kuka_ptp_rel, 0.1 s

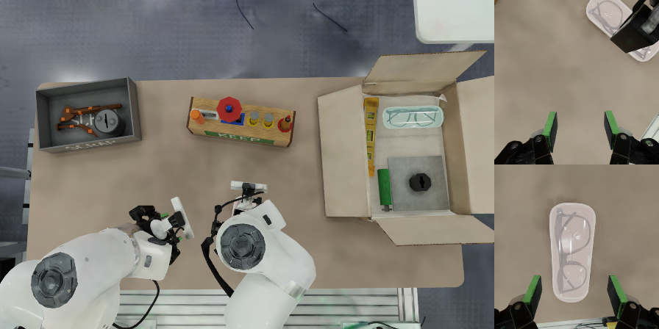R joints 8 9 41 -120 -6 128 63, 375 20 70, 1 2 -100, -15 -99 -3, 80. L joints -29 -28 2 -151 -9 136 39, 380 190 136, 14 -21 -97, -85 -53 0, 60. Camera 445 -2 904, 11 1 -99, 1 -100 -1

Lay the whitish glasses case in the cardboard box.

R: PTP_REL {A1 0.45, A2 0.73, A3 -0.20, A4 0.62, A5 -0.85, A6 -0.63, A7 0.71}
R: GRIP(79.4)
L: GRIP(60.0)
